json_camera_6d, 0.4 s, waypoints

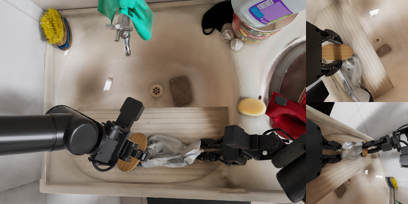R 132 153 845, -75 15 65, 15 -91 39, 13. L -60 150 857, 22 23 95, 87 40 -30, 67. Camera 850, -16 -10 -98
{"right": {"position": [0.132, 0.153, 0.845], "rotation": [-0.649, -0.392, -0.652, 0.154, -0.907, 0.392], "gripper": 0.013}, "left": {"position": [-0.060, 0.150, 0.857], "rotation": [0.446, -0.888, 0.114, 0.867, 0.397, -0.300], "gripper": 0.067}}

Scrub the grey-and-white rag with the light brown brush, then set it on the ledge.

{"right": {"position": [0.132, 0.153, 0.845], "rotation": [-0.649, -0.392, -0.652, 0.156, -0.907, 0.391], "gripper": 0.004}, "left": {"position": [-0.042, 0.151, 0.808], "rotation": [0.439, -0.894, 0.095, 0.859, 0.386, -0.337], "gripper": 0.026}}
